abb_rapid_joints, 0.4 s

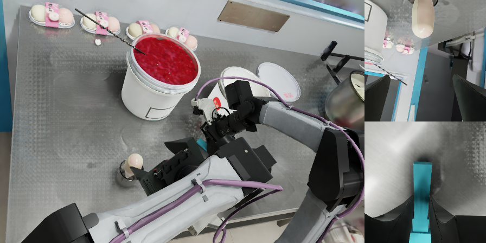R joints 1 113 77 -43 -9 -40, 380 -294 19, 20 16 -97, 67 -74 1, 20. L joints -69 117 117 -86 -33 79, 253 -16 210, 53 14 -84, -50 85 -17, 86. Camera 12 196 704, 50 -45 -74, -23 -89 38
T_ROB_R: MoveAbsJ [1.4,112.8,77.2,-42.6,-9.0,-39.8], vmax, fine, tool0;
T_ROB_R: g_MoveTo 19.8;
T_ROB_L: MoveAbsJ [-69.4,117.2,117.3,-86.1,-32.9,78.6], vmax, fine, tool0;
T_ROB_L: g_MoveTo 86.3;

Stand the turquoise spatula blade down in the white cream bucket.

T_ROB_R: MoveAbsJ [1.1,110.3,80.2,-47.1,-8.4,-39.9], vmax, fine, tool0;
T_ROB_R: g_MoveTo 0.0;
T_ROB_L: g_MoveTo 87.0;
